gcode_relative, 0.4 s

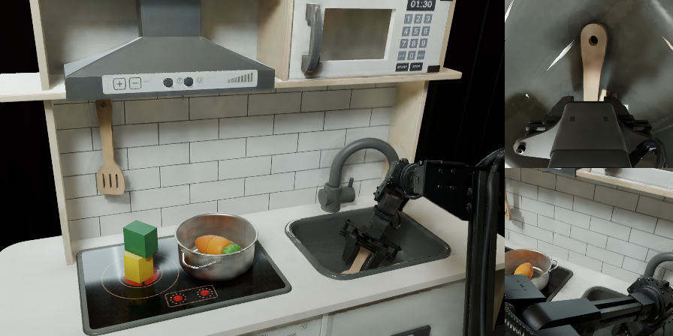R 350 -141 -36, 11 30 -95, -74 -61 -28, 31. Camera -184 328 418, 83 -40 -39, -42 -90 4

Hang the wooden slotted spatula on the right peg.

G91 G1 X3.9 Y21.6 Z39.5 A-1.6 B-1.8 C0.9 S36.7
